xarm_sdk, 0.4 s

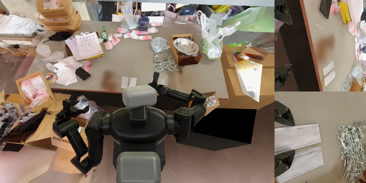R 499 -157 13, 57 -15 -81, -26 -97 0, 60. L 268 436 142, 75 -34 -58, -40 -92 2, 92. Camera -192 -2 1231, 46 1 -89, -1 -100 -1
right.set_servo_cartesian([499.5, -157.1, 13.0, -179.9, -36.3, -15.0])
right.set_gripper_position(553)
left.set_servo_cartesian([268.3, 435.7, 142.3, 177.5, -54.9, -21.4])
left.set_gripper_position(850)

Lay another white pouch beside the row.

right.set_servo_cartesian([498.7, -158.5, 8.1, -180.0, -36.1, -14.6])
right.set_gripper_position(691)
